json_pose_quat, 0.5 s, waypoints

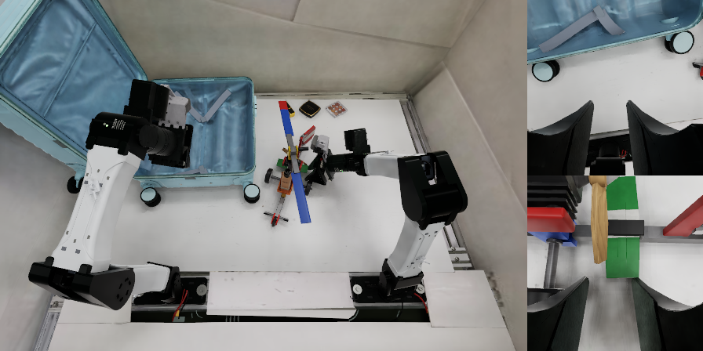R 376 -116 30, 22 85 -48, 96 -28 -7, 46. L 269 252 273, 51 -10 -86, -19 -98 0, 36. Camera -115 39 850, 51 0 -86, -1 -100 -1
{"right": {"position": [0.376, -0.116, 0.030], "rotation": [0.327, -0.701, -0.501, -0.389], "gripper": 0.046}, "left": {"position": [0.269, 0.252, 0.273], "rotation": [0.026, 0.959, -0.093, 0.268], "gripper": 0.036}}

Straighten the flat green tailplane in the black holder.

{"right": {"position": [0.390, -0.107, 0.031], "rotation": [0.313, -0.694, -0.508, -0.403]}, "left": {"rotation": [0.026, 0.958, -0.093, 0.269]}}
